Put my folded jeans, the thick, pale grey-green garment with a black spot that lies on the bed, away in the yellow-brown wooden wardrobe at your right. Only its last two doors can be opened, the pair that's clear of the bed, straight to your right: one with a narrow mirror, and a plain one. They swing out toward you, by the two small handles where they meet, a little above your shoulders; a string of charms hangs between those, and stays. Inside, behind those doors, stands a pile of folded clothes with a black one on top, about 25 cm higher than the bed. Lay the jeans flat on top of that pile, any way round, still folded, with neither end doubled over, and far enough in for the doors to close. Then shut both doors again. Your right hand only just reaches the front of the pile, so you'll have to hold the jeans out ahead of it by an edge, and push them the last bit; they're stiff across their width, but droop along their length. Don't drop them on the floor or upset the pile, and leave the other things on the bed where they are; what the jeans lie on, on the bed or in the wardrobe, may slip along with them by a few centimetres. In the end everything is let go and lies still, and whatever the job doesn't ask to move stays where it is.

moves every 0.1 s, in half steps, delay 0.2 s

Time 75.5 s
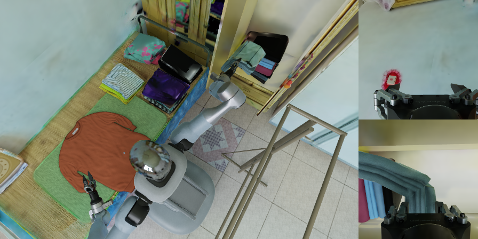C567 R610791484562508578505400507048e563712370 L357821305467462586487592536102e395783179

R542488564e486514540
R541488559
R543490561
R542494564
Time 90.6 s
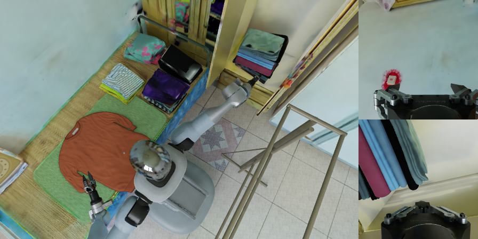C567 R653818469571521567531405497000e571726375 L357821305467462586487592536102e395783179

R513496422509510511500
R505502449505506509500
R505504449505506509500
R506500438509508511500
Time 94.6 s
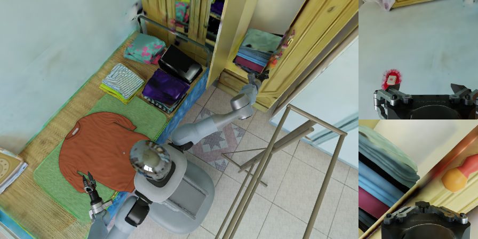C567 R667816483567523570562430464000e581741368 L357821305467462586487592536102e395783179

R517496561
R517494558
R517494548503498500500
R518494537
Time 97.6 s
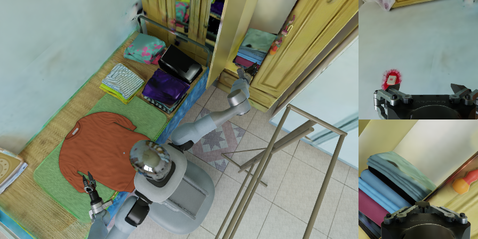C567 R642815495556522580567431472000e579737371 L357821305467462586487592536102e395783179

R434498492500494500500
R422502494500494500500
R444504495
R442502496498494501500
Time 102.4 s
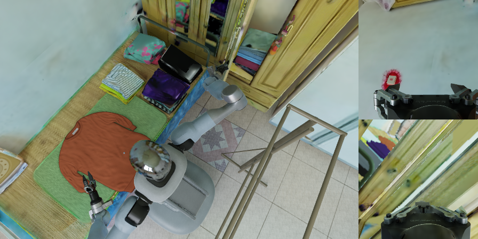C567 R598816500555523580567431473000e575735377 L357821305467462586487592536102e395783179

R576494494500506497500
R578492500
R579492504
R578492506502506499500
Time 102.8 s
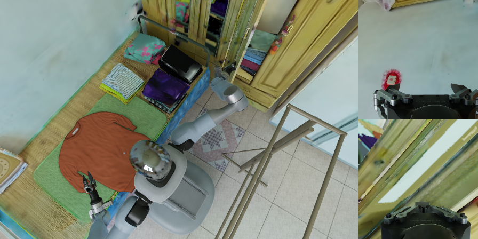C567 R612816500557523579567431472000e575735375 L357821305467462586487592536102e395783179

R579492510502506499500
R575492515
R572492515502504499500
R573492520500506497500
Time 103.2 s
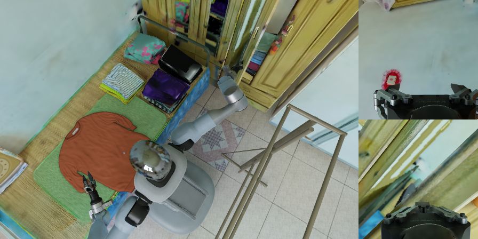C567 R626816502558523578567431471000e576737377 L357821305467462586487592536102e395783179

R573492528
R570492528502504499500
R568490532
R568488537503504497500
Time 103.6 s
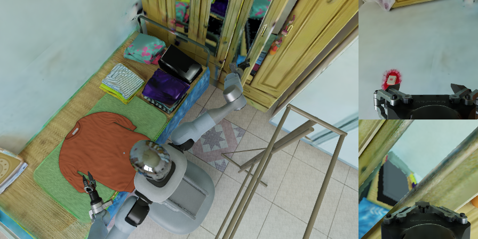C567 R639817507560524577566431470000e575742381 L357821305467462586487592536102e395783179

R563488536503504497500
R539486519
R532488517
R529496523499502498500
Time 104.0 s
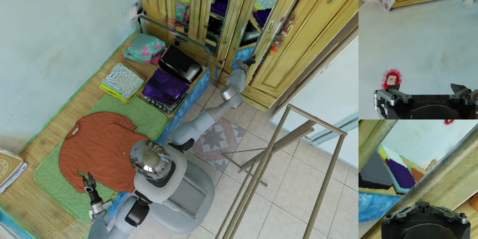C567 R649816514561522576565431468000e572749387 L357821305467462586487592536102e395783179

R528496524
R527492519
R524492514
R519492510
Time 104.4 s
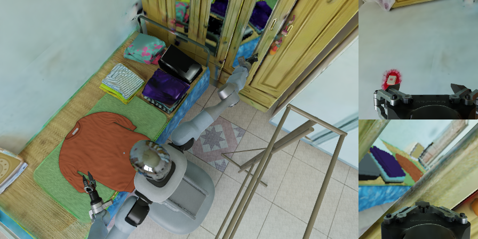C567 R654816518561523575565431469000e570754391 L357821305467462586487592536102e395783179

R516492510
R513494510
R512496511
R512496511
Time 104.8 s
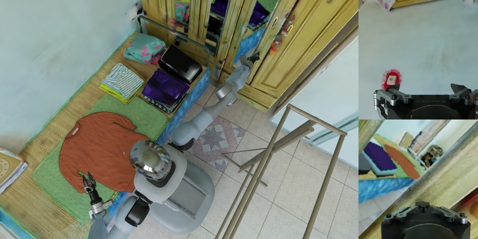C567 R657816521562523575565431468000e568757394 L357821305467462586487592536102e395783179

R509496508
R507496502
R503496500
hold
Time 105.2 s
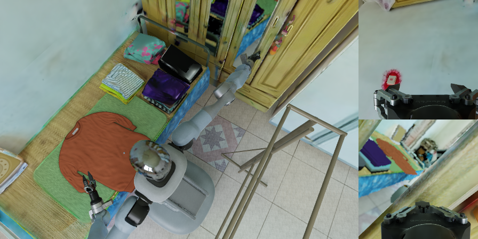C567 R658815522562523575564430468000e567760396 L357821305467462586487592536102e395783179

hold
hold
R488486473500502500540
R477470472500502500540
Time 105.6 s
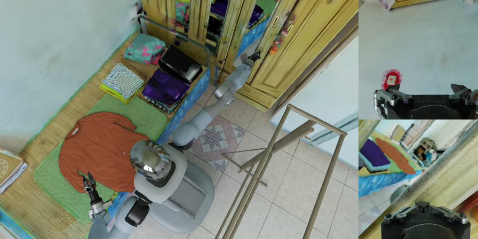C567 R658815522562523575564431468000e568757394 L357821305467462586487592536102e395783179

R455452462500500503540
R435444453500498503540
R430434441500498503540
R448470468498496501540
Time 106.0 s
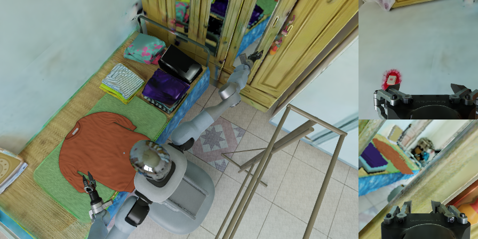C567 R653804513564521574563430466052e572746386 L357821305467462586487592536102e395783179

R469502494498496501536
R488510502498498501522
R498500501500500500510
hold
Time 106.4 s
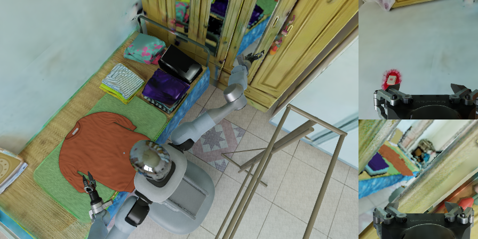C567 R647800509562522575564431467101e575737378 L357821305467462586487592536102e395783179

hold
hold
hold
hold
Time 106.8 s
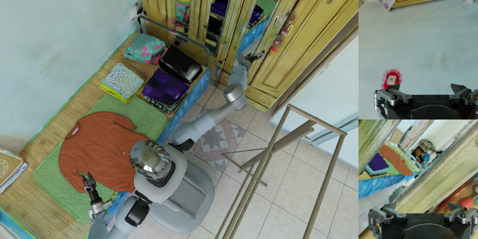C567 R646800509562522575564431467102e574737378 L357821305467462586487592536102e395783179

hold
hold
hold
hold
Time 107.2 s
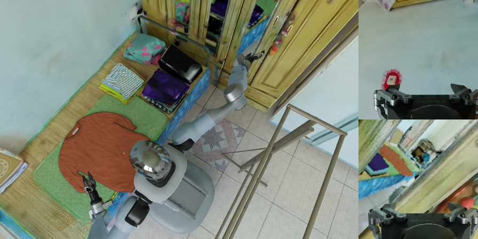C567 R646800509562522575564431467102e574737378 L357821305467462586487592536102e395783179

hold
hold
hold
hold
